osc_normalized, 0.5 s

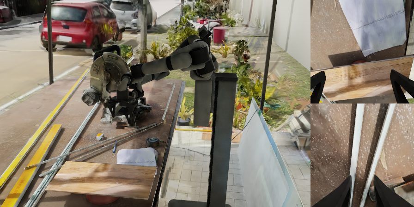R 398 68 89, 8 10 -99, 90 -43 3, 30. L 368 403 268, 3 8 -100, -99 15 -2, 89. Camera 12 1789 853, 13 -93 -34, -99 -14 0

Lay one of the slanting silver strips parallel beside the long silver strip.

[0.064, 0.149, -0.042, 0.029, 0.002, -0.063, 0.34, 0.025, 0.102, 0.049, 0.011, -0.006, -0.006, -0.99]
